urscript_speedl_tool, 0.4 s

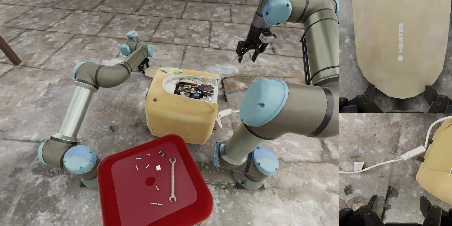R 387 489 717, 0 100 -1, -99 0 -15, 70. L -206 872 1138, 22 97 -5, -36 3 -93, 80. Camera 888, -1 79 61, 100 1 0

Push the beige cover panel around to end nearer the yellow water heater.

speedl(in_tool([0.000, 0.000, 0.000, 0.00, 0.00, 0.00]), a=5) # right
rq_move(51) # right
speedl(in_tool([0.052, -0.007, 0.015, -0.01, 0.07, 0.01]), a=5) # left
rq_move(21) # left
